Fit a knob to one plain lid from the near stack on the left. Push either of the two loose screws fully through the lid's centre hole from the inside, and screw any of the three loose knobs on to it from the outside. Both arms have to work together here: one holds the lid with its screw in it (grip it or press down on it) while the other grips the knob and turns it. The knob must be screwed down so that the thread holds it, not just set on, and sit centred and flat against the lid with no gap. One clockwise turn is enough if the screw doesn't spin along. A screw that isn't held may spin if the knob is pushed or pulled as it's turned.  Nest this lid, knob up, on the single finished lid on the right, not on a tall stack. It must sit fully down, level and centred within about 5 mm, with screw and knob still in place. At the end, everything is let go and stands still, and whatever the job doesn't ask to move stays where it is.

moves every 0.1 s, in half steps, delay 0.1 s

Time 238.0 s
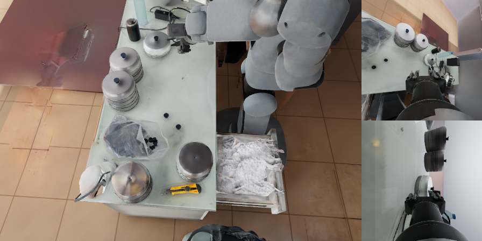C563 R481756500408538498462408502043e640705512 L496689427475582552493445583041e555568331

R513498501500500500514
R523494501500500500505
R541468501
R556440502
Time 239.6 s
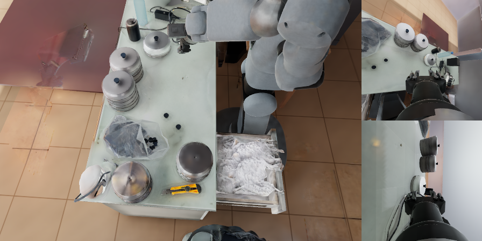C563 R497739500408538498462408501057e656689513 L496689427475582552493445583041e555568331

hold
hold
hold
hold
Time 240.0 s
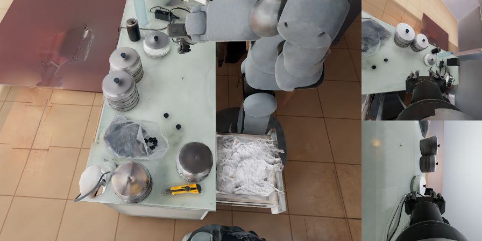C563 R497739500408538498462408501057e656689513 L496689427475582552493445583041e555568331

done
